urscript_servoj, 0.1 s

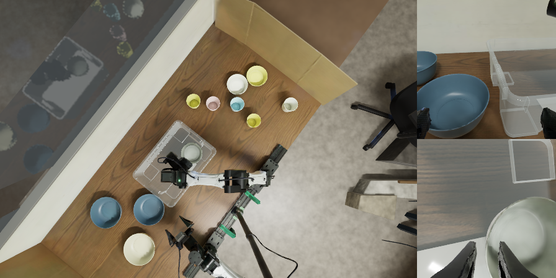R joints 37 125 101 -56 26 39, 415 -43 90, 36 -27 -89, -15 -96 24, 20. L joints -5 -1 1 -7 5 0, 241 222 180, 98 -14 -12, -14 -99 1, 93. Camera 307 -146 1443, 5 -6 -100, -79 -61 0
servoj([0.6408, 2.1902, 1.7611, -0.9798, 0.4602, 0.6762]) # right
rq_move(200) # right
servoj([-0.0843, -0.0098, 0.0089, -0.1231, 0.0862, -0.0034]) # left
rq_move(0) # left

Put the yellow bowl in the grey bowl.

servoj([0.6133, 2.1140, 1.8702, -1.1276, 0.4427, 0.6307]) # right
rq_move(199) # right
